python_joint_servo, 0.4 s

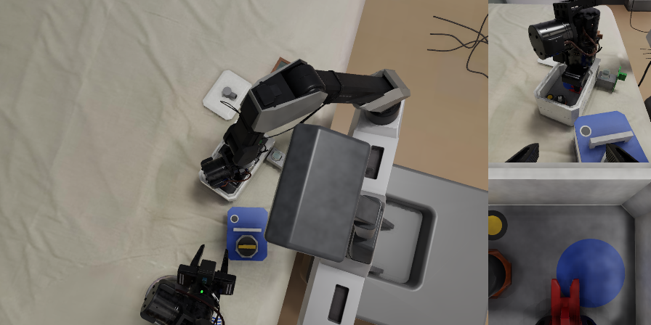R joints 42 127 -77 25 -13 59, 284 -80 62, 1 0 -100, -31 -95 0, 18. L joints -17 89 -57 21 -35 63, 283 144 244, 6 -70 -71, -100 -9 0, 47. Camera 235 71 1062, 5 -17 -98, -96 -28 0
right.servo_j([0.736, 2.209, -1.346, 0.445, -0.231, 1.036])
right.gripper.move(0.018)
left.servo_j([-0.304, 1.551, -0.990, 0.370, -0.617, 1.101])
left.gripper.move(0.047)

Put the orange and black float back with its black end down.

right.servo_j([0.752, 2.159, -1.408, 0.562, -0.234, 1.045])
right.gripper.move(0.019)
left.gripper.move(0.048)
